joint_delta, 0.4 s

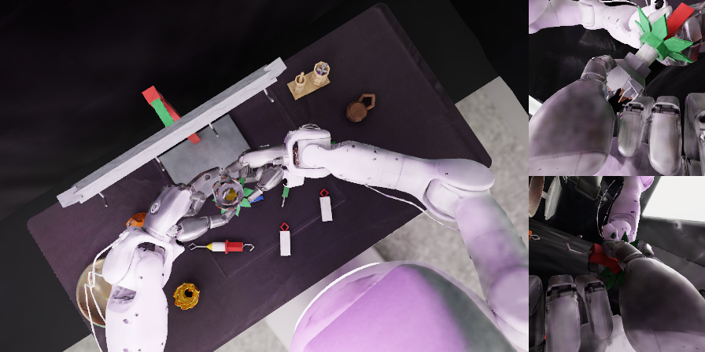R joints 48 -29 30 76 -63 15 20, 433 65 201, -38 93 -1, -91 -37 21, 14, tips -47 -82 193, -45 -105 193, -27 -77 97, -7 -80 91, 11 -88 81. L joints 63 -54 29 93 -67 22 19, 439 73 288, -34 -81 -47, 93 -37 -3, 57, tips -55 63 196, -55 132 197, -27 77 97, -6 80 92, 12 87 83. Camera 379 24 1045, 6 -5 -100, -58 -81 0

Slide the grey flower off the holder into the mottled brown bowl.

R500500500500500500500486t500500500 L536489522521545536456480
